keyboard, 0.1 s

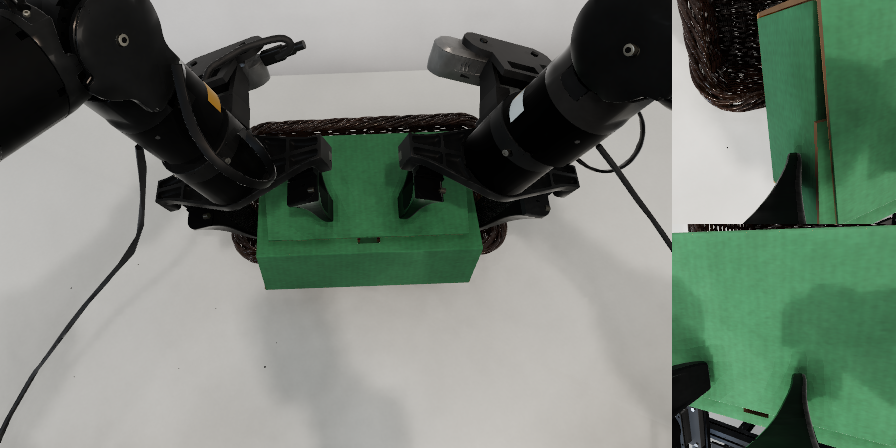R 73 419 258, -38 92 6, 93 37 4, 65. L -63 413 253, 38 92 6, 93 -38 -1, 64. Camera 625, -4 86 50, 100 5 0

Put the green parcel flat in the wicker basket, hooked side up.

R> w11 x1 L> f1 w11 x1
